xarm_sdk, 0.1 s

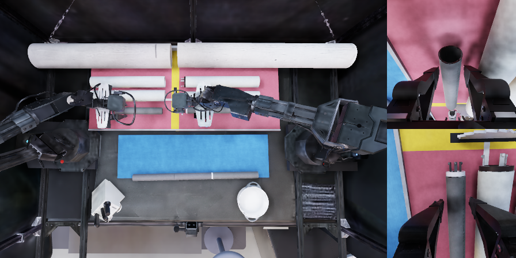R 140 -17 86, 0 27 -96, 100 1 0, 33. L 136 263 76, 1 -50 -87, 100 0 0, 35. Camera 1 1 861, 8 0 -100, 1 -100 1
right.set_servo_cartesian([140.0, -16.9, 85.5, 179.8, -15.7, 90.6])
right.set_gripper_position(444)
left.set_servo_cartesian([135.7, 262.8, 76.1, 179.8, 29.8, 90.1])
left.set_gripper_position(466)

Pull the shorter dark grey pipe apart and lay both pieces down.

right.set_servo_cartesian([141.1, -17.6, 73.3, 180.1, -14.7, 90.5])
right.set_gripper_position(447)
left.set_servo_cartesian([139.3, 261.9, 77.7, 179.7, 29.9, 90.5])
left.set_gripper_position(456)
